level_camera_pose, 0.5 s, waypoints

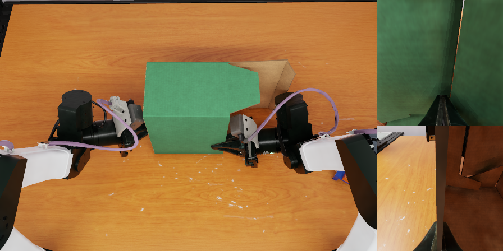R 49 789 289, -97 26 1, 1 0 100, 3. L -88 764 328, 92 29 27, 29 -2 -96, 0. Camera 850, -2 92 40, 100 2 0
R512697322403526501501500600003 L478691332592529527529498404000

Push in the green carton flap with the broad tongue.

R509697321403525499499499600000 L482690335593527526527500404000
